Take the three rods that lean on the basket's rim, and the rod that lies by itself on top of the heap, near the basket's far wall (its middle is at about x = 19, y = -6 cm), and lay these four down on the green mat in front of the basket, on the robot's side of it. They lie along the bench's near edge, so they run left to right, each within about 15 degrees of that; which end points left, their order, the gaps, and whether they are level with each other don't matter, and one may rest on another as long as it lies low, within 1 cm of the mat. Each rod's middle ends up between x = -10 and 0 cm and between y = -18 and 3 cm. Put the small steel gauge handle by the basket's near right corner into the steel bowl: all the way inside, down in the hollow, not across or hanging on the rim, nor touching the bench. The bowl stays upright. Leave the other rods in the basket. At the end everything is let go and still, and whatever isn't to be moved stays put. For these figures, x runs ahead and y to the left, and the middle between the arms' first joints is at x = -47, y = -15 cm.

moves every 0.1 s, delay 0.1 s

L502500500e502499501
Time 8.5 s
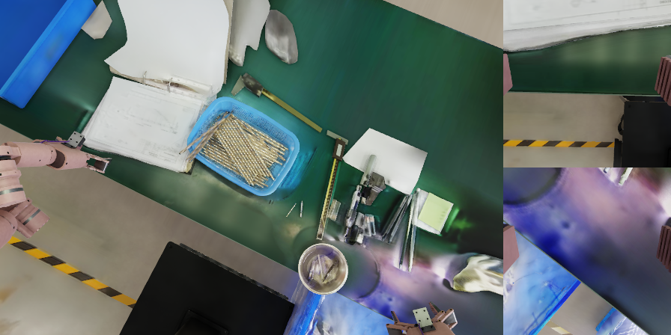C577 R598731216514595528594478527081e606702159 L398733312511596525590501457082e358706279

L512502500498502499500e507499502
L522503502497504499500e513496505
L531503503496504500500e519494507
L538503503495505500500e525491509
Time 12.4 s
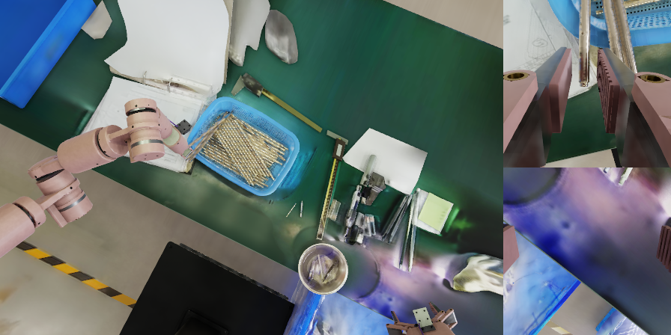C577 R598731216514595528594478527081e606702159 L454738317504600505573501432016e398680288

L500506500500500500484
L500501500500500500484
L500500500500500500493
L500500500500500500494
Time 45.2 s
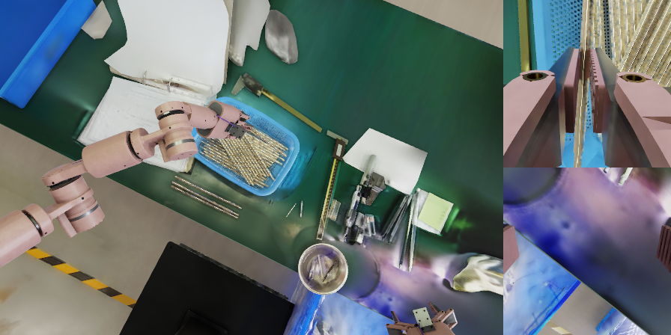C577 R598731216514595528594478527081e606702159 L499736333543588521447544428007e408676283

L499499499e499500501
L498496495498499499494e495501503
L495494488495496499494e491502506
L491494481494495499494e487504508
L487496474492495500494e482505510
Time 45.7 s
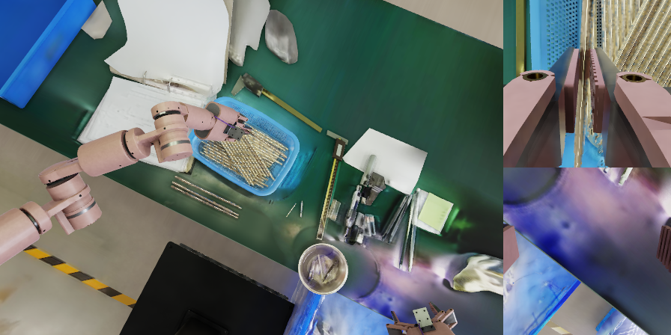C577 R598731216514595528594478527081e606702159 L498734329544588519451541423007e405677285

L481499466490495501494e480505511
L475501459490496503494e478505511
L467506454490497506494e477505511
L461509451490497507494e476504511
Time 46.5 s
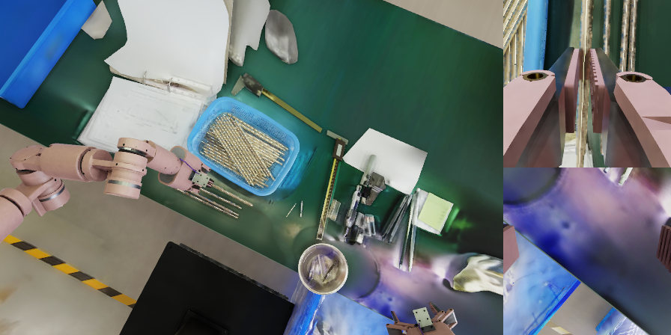C577 R598731216514595528594478527081e606702159 L470738291527596497457509410007e388680293

L466508474496500508494e488501504
L479504485498500505494e493500502
L492501495e496500501
hold
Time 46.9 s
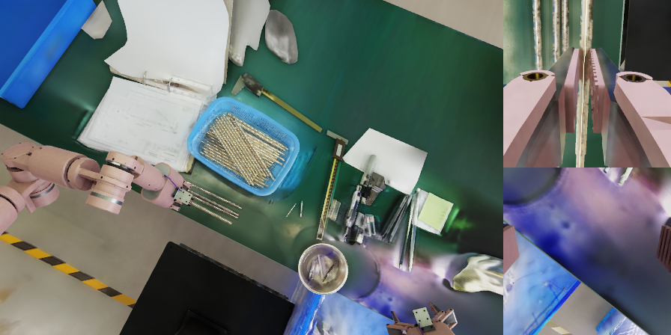C577 R598731216514595528594478527081e606702159 L458741282518598492457500410007e383680294

hold
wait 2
L500506500
L500512500
L500514500
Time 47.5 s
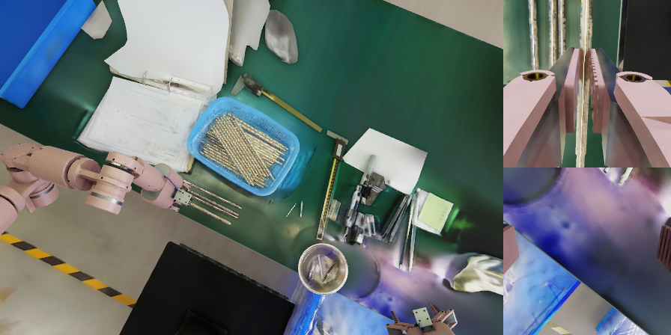C577 R598731216514595528594478527081e606702159 L458742281518598491457500410007e383681294

L500513500
L499513499
L499514499
L500514500
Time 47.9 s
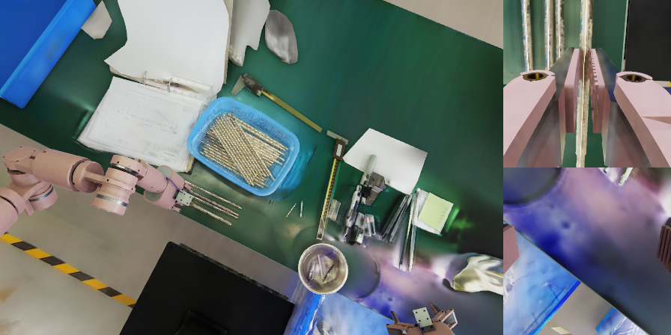C577 R598731216514595528594478527081e606702159 L458748282518598491458500409007e382684293

L500513500e499514493
L499513500e498515493
L500513498
L500512499
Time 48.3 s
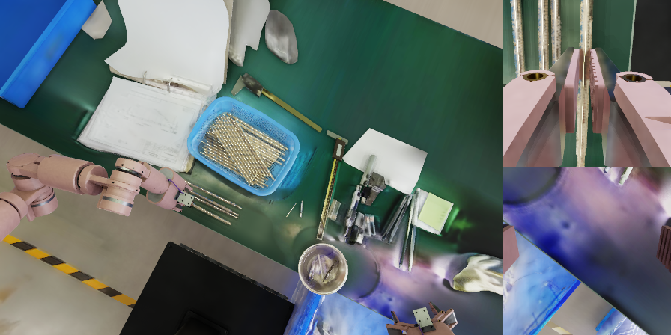C577 R598731216514595528594478527081e606702159 L457753282517598492458500409007e381688291

L500511500
L500509500
L500507499
L500504499500500500514
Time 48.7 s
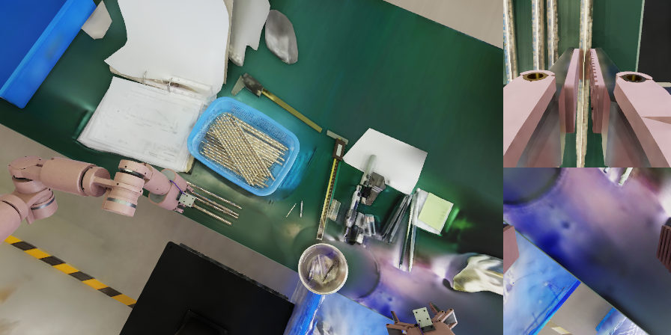C577 R598731216514595528594478527081e606702159 L457757282517598492458500409007e380690290

L500501500500500500509e499505497
L500500500500500500506e499504497
hold
hold
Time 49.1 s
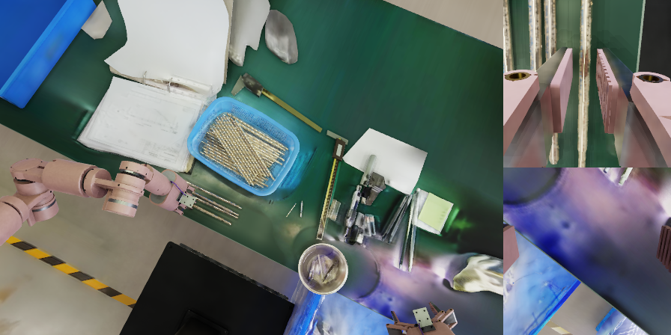C577 R598731216514595528594478527081e606702159 L458758282517598492458500409015e381692289

hold
L500495500
L500490500
L501488501500500499530
L500488501500500499530
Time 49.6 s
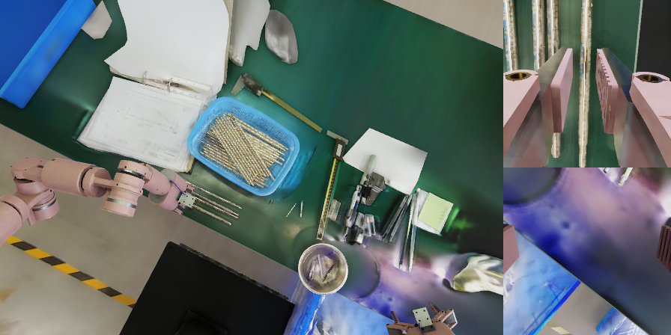C577 R598731216514595528594478527081e606702159 L458756282518598492457500410020e381691290

L500488500500500500520
L500488500
L501488500
L501488500
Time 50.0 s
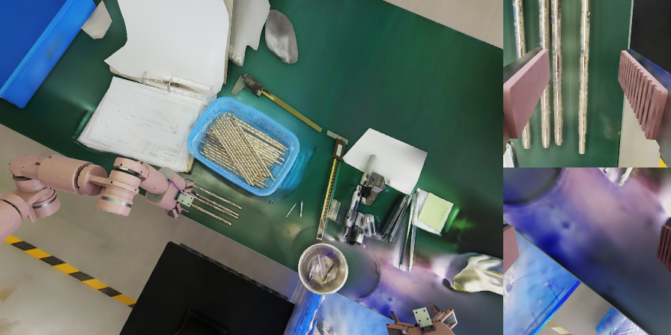C577 R598731216514595528594478527081e606702159 L458751282518598491457500410044e382689291

L501488500
L500488500
L500488500
L501488501
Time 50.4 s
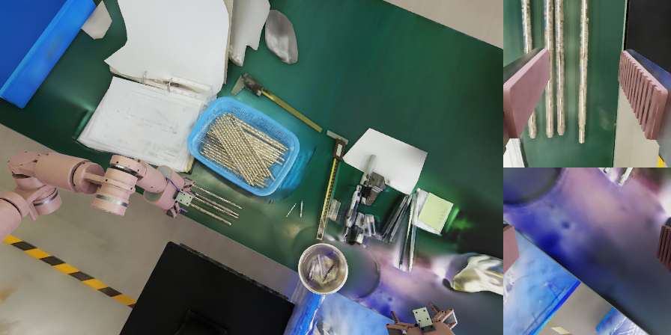C577 R598731216514595528594478527081e606702159 L458746281518598491457500410044e383686292

L501493501
L500498500
hold
hold
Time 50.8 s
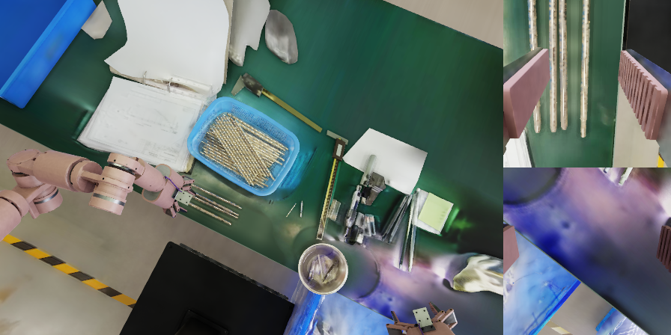C577 R598731216514595528594478527081e605702160 L458743282518598492457500410044e383685292

hold
R499500503500501501500e499500501
R496500511502503504500e495502505
R492501522503505507500e491504510
R487502532504508510500e486504517
R483502540504510513500e482504522
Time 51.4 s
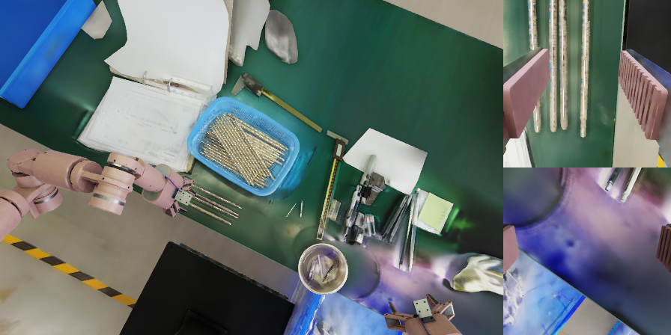C577 R596731223509595531597484521081e603703163 L458743282518598492457500410044e383685292

R479504546503511515500e478503526
R475507550502512515500e473501529
R471510552500512514500e470499531
R466514551498511513500e467496533
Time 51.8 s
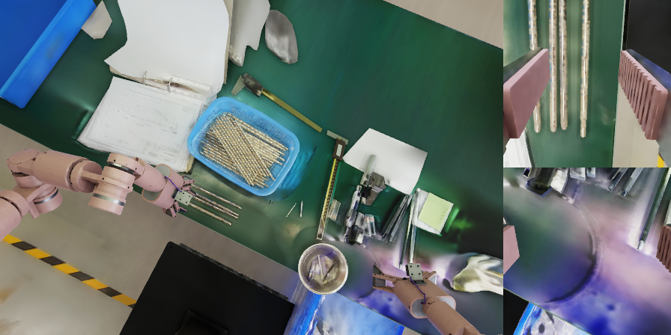C577 R587733243495594534600505502081e593704174 L458743282518598492457500410044e383685292

R460516549497509511500e464493533
R456518546495508508500e462490533
R452520541494506504500e460486531
R450520535494503501500e460484528
